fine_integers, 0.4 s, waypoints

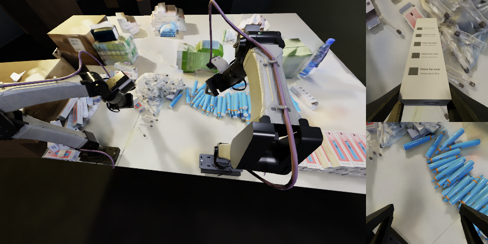R 253 -256 283, 37 36 -86, 66 -75 -3, 83. L 237 189 159, 45 17 -88, 24 -97 -7, 49. Camera -157 -176 656, 52 9 -85, 10 -99 -5
25314,-25630,28349,-26537,-9947,-7203,8297,23731,18892,15879,-29125,-3237,-7239,4906

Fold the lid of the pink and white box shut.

24678,-21948,27185,-24296,-12824,-7016,8036,23920,14903,17073,-30627,2982,-7940,4776
